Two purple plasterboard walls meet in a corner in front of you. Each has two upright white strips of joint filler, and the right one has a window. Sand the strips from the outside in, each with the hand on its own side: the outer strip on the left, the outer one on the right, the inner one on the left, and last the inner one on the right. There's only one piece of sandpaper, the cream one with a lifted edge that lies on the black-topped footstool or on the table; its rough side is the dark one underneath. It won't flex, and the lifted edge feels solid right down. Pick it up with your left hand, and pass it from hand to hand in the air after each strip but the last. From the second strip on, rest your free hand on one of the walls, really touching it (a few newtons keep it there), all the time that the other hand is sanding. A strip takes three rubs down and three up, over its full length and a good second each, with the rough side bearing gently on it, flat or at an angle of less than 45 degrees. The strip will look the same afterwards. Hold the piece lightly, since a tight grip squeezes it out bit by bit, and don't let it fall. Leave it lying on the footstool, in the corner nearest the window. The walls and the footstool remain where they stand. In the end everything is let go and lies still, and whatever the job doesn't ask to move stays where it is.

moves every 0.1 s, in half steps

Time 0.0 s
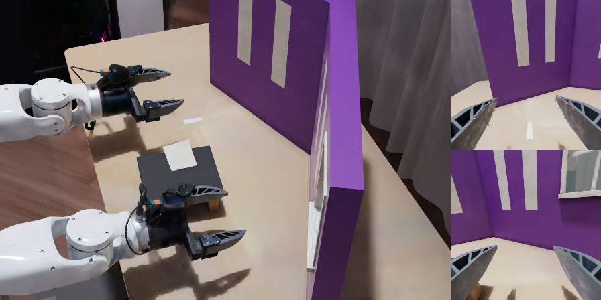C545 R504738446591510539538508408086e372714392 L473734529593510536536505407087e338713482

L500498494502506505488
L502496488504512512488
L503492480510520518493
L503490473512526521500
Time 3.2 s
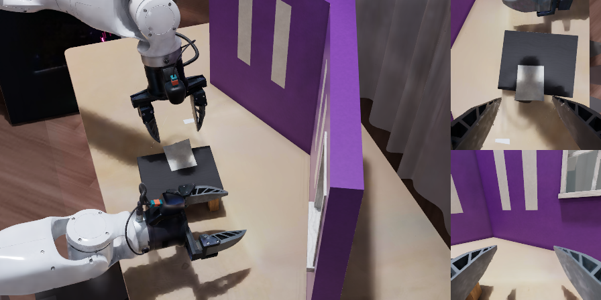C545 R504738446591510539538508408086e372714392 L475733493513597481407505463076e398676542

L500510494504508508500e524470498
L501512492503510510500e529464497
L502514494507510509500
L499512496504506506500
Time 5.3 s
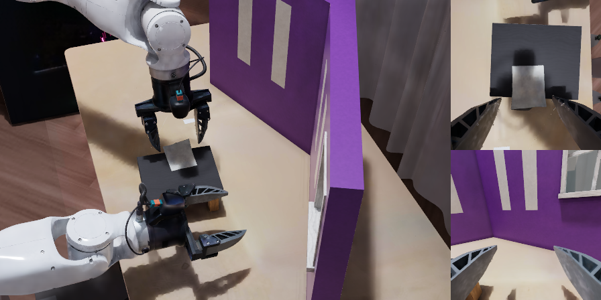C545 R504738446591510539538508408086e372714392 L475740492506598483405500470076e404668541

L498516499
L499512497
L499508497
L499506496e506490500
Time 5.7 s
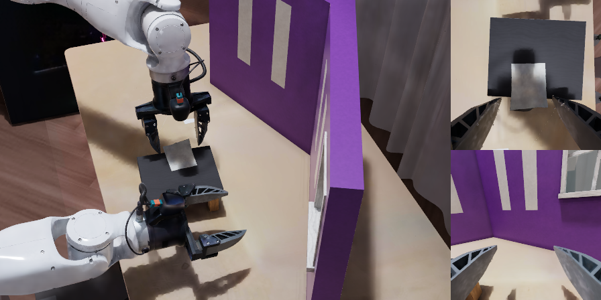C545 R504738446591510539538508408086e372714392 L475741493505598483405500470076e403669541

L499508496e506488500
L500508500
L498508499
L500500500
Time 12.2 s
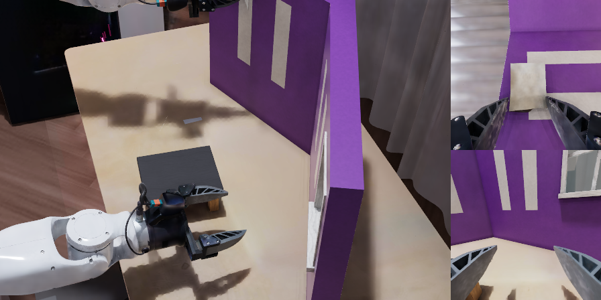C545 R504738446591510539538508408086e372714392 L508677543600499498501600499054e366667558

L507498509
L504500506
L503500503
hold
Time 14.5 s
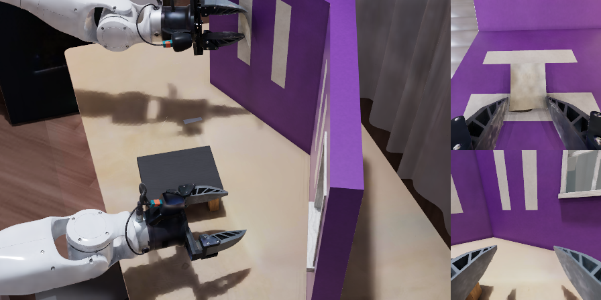C545 R504738446591510539538508408086e372714392 L509702543600498498502600499054e370677553

L498574506
L497576508
L497574509
L498576506
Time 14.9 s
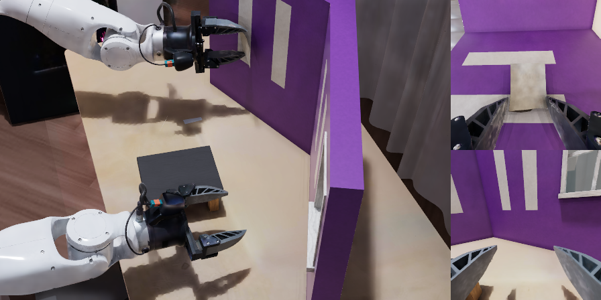C545 R504738446591510539538508408086e372714392 L510715543600497497503600499054e374682550

L495572509
L495568509e509532475
L498570506e513536469
L497556508
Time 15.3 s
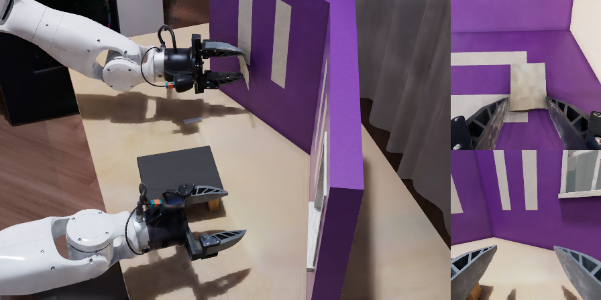C545 R504738446591510539538508408086e372714392 L509729544600499498501600499054e376688545

L499492508
L501446504
L502422507
L502418507
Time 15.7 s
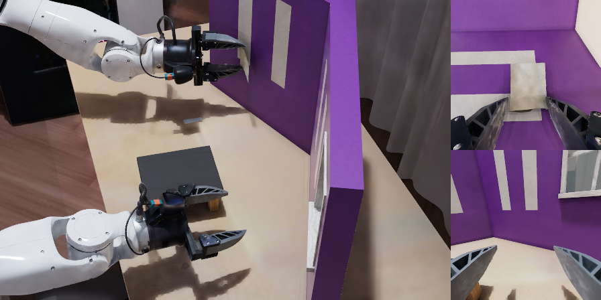C545 R504738446591510539538508408086e372714392 L509723544600500498500600499054e374685547

L500412506
L500408506
L502406507
L502406507
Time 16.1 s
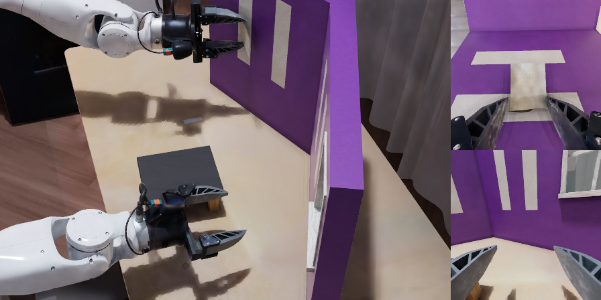C545 R504738446591510539538508408086e372714392 L509707544600500498500600499054e370679552

L500406506
L500406506
L500408506
L499412508e486484510
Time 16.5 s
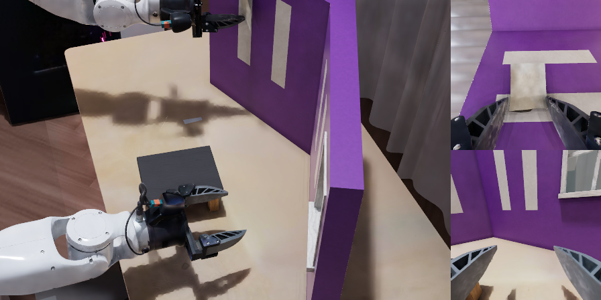C545 R504738446591510539538508408086e372714392 L509688543600500497500600499054e368673556

L499418508e489486507
L499420508
L499480508
L497536508
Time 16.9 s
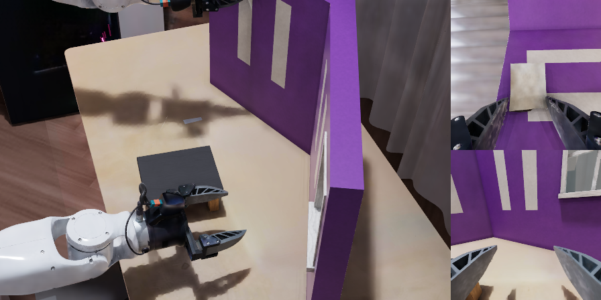C545 R504738446591510539538508408086e372714392 L509678544600498497502600499054e366671557

L498552506
L497566508500498506500
L498568506
L498572506
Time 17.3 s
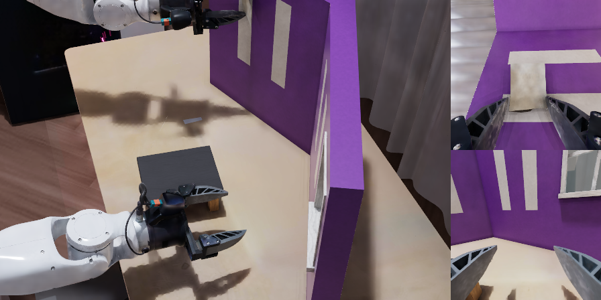C545 R504738446591510539538508408086e372714392 L509690543600498497502600499054e368675555

L497574508
L500572506
L498578506
L497576509e505532480
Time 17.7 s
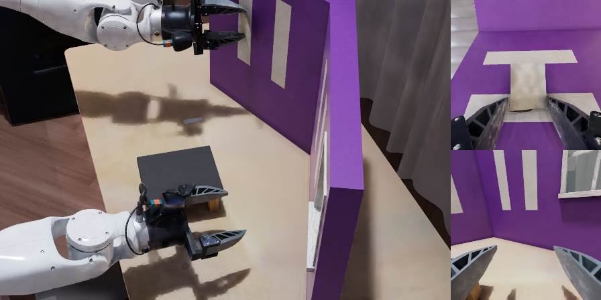C545 R504738446591510539538508408086e372714392 L509703543600499497501600499054e369680552

L497576508e508536477
L497570509
L499566508
L498576506
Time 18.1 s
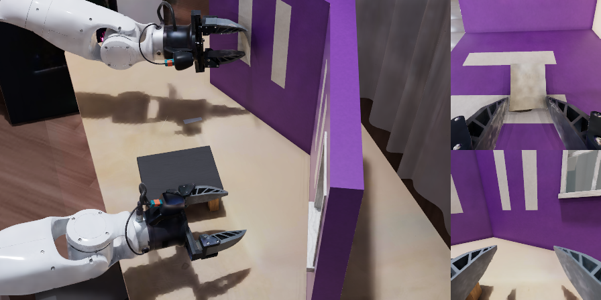C545 R504738446591510539538508408086e372714392 L510715543600498497502600499054e372685548

L495574509
L494570511
L497572508
L497562509
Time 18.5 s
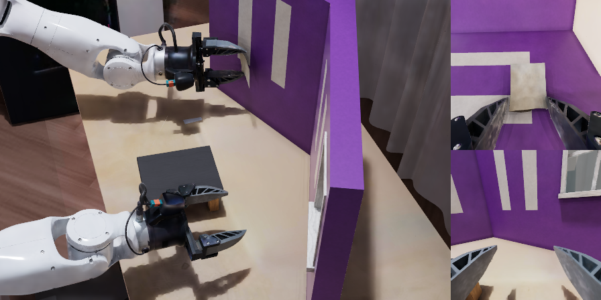C545 R504738446591510539538508408086e372714392 L510728543600499497501600499054e375690544

L496504511
L499452508
L502424507
L502414507
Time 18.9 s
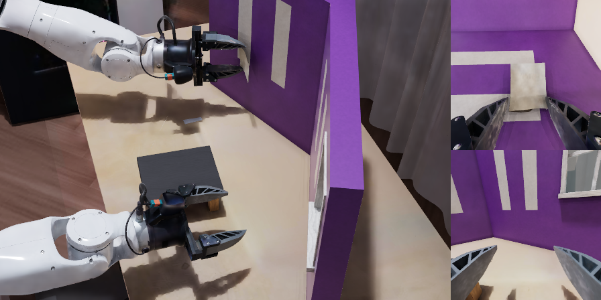C545 R504738446591510539538508408086e372714392 L509721544600501497499600499054e372687547

L502408507
L502406507
L502404507e479478518
L500404506e480478516
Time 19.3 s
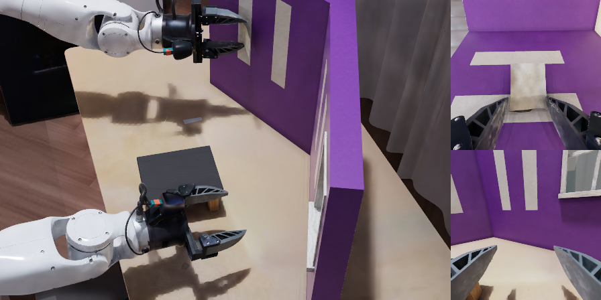C545 R504738446591510539538508408086e372714392 L509707543600501497499600499054e369682551

L499404508
L499406508
L499408508
L499410508
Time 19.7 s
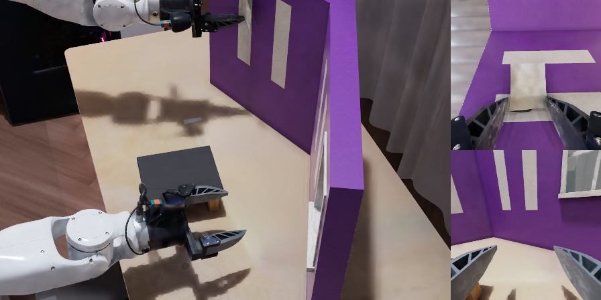C545 R504738446591510539538508408086e372714392 L509689543600501497499600499054e366677554

L501416509
L499420508
L499480508
L499536508
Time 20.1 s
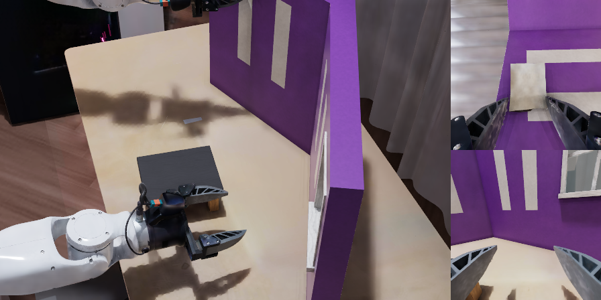C545 R504738446591510539538508408086e372714392 L509678543600498497502600499054e366674556

L498552506
L497570509
L499570508
L498574506e501530484
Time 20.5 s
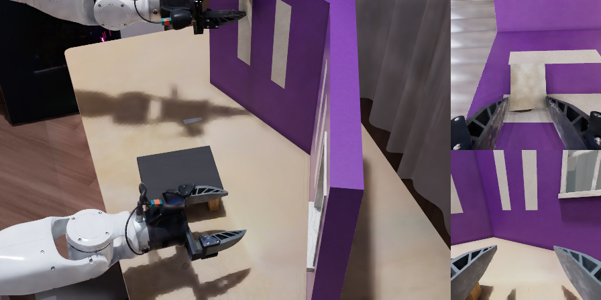C545 R504738446591510539538508408086e372714392 L509690543600498497502600499054e367678553

L497576509e501530484
L499570508
L500568506
L497578509
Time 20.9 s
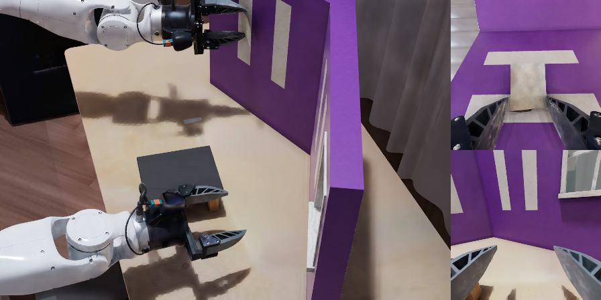C545 R504738446591510539538508408086e372714392 L510702543600498497502600499054e368683550

L497580509
L497578509
L496578511
L497578509
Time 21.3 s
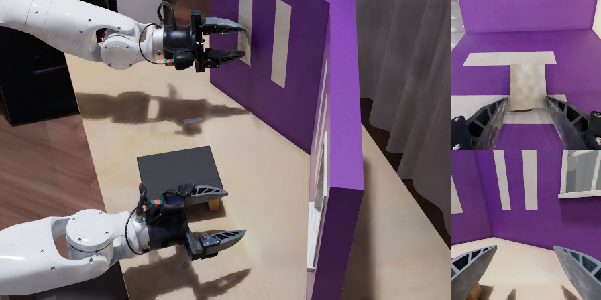C545 R504738446591510539538508408086e372714392 L510715543600497497503600499054e371688546

L494576511
L494572511
L497574509
L497564509
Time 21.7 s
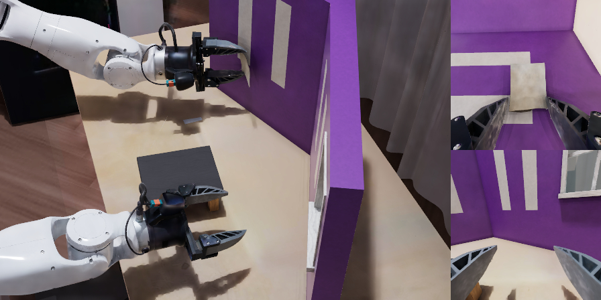C545 R504738446591510539538508408086e372714392 L510728543600498497502600499054e374692543

L496504511
L499452508
L500424506
L502416507
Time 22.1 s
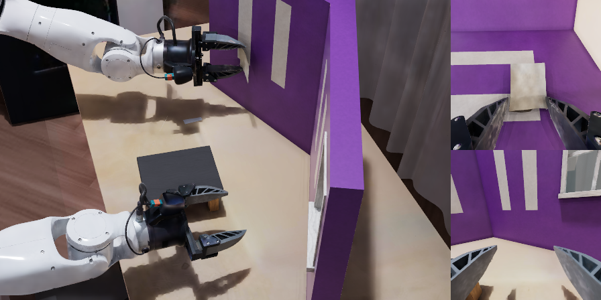C545 R504738446591510539538508408086e372714392 L509721544600501498499600499054e371689545

L502408507
L502406507e478480520
L501404509e480482516
L500402511
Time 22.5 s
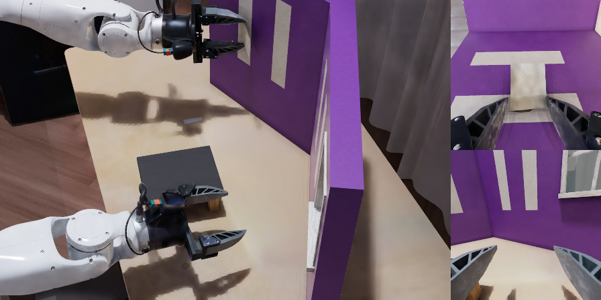C545 R504738446591510539538508408086e372714392 L509705543600501497499600499054e368685549

L499404510
L501402509
L501406509
L499408508
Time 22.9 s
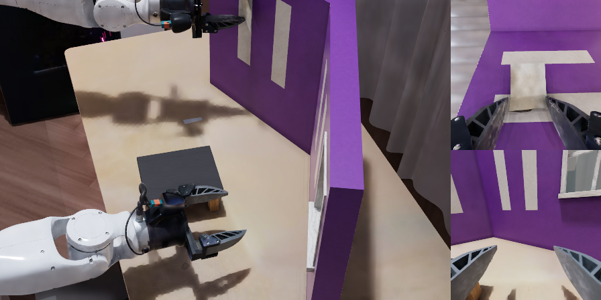C545 R504738446591510539538508408086e372714392 L509689543600501497499600499054e366680553

L499414508
L499418508
L499448508
L499474510
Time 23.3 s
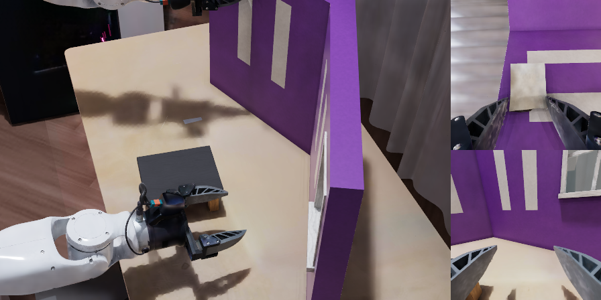C545 R504738446591510539538508408086e372714392 L509677543600500497500600499054e366676554

L499496508
L499496508
L499496508
L499496508
L499498508
L500498506
R500480511501492498460 L487498494500506500500
R503458522501486498460 L475498481500512500500
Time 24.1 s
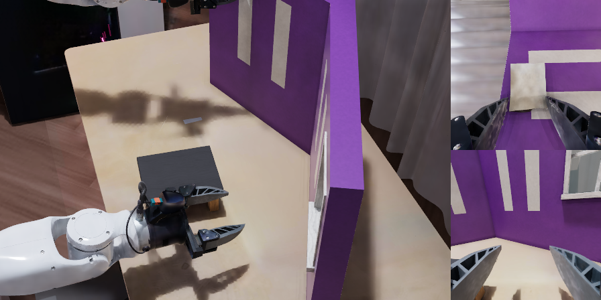C545 R504736447590510542542508409063e373714391 L508676543600500495500600499054e365676555

R507438530499482496460 L483504458502518501500
R506430536500478494476 L498512440500522500500
R505434534502480494488 L503514442500522500500
R505434534502480494500 L510516440500520500500
